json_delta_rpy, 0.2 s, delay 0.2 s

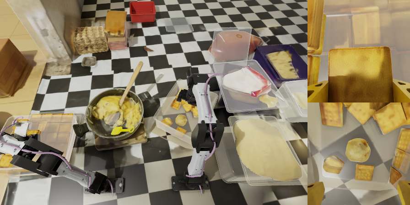R 381 -242 204, 13 -4 -99, -39 -92 -1, 81. L 236 633 119, 56 11 -82, 3 -99 -11, 60. Camera -108 -17 967, 55 -3 -83, -3 -100 1

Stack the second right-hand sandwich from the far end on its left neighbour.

{"right": {"position": {"x": 2.2, "y": 1.0, "z": -2.1}, "rotation": {"roll": 0.2, "pitch": 0.4, "yaw": -0.4}, "grip": 0.85}, "left": {"position": {"x": -5.7, "y": 6.7, "z": 9.4}, "rotation": {"roll": 1.4, "pitch": -0.2, "yaw": -2.7}, "grip": 0.59}}
